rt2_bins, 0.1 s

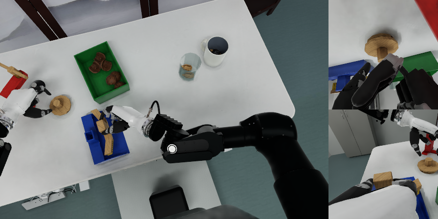R 374 138 127, -14 94 -32, 98 7 -20, 37, tips -18 136 187, -13 184 188, -25 143 149, -46 147 143, -68 151 138. L 526 313 65, 0 -62 -78, 98 -15 12, 50, tips 44 109 189, 43 193 192, 49 130 148, 69 135 140, 89 138 129. Camera 191 -17 810, 26 -7 -96, -26 -96 0

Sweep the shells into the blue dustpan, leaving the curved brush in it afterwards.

0 128 128 118 128 127 128 220 128 128 128 128 128 128 128 128 128 128 128 128 128 128 128 128 128 128 128 128 128 123 128 128 128 128 128 128 128 128 128 128 128 128 128 128 128
